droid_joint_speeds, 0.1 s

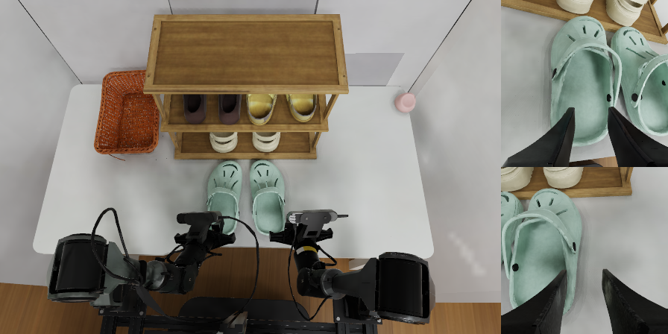R joints 82 92 -14 88 -48 -15, 195 -137 93, 75 14 -65, 10 -99 -10, 32. L joints -87 95 -19 -83 -45 1, 174 84 95, 68 -25 -69, -2 -95 32, 34. Camera -25 -31 1021, 37 2 -93, 4 -100 -1

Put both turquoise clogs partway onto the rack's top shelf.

[0.13, 0.03, -0.05, 0.16, -0.11, -0.04, 0.66, -0.19, 0.05, 0.06, -0.24, -0.26, 0.20, 0.65]
